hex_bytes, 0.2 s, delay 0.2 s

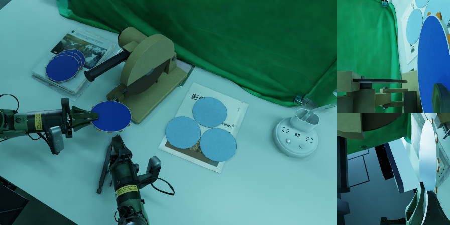R -135 684 270, -29 18 94, -19 95 -24, 26. L -209 688 354, 94 24 23, -19 95 -25, 3. Camera 829, 1 88 47, 100 -1 0

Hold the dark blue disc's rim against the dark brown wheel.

8017FA8B1800800800BDA800800800800800800FFF
